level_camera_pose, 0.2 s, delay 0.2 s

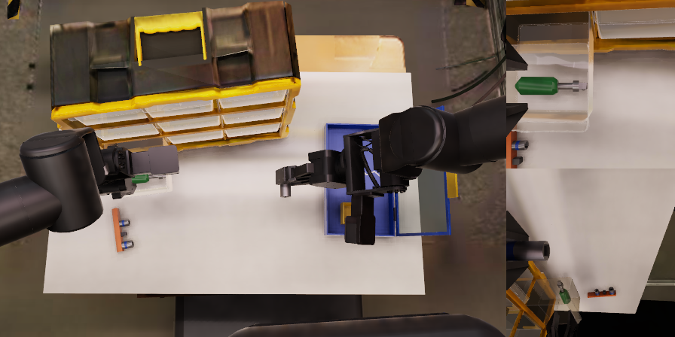R 63 803 134, -71 71 -1, -71 -71 -1, 19. L -250 870 148, -1 100 8, 13 9 -99, 33. Camera 975, 0 98 18, 100 0 0
R516701283429571499429429499019 L437717287499600508513509401033

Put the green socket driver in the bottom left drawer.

R516701283429571499429429499000 L437705281500599511500511401034
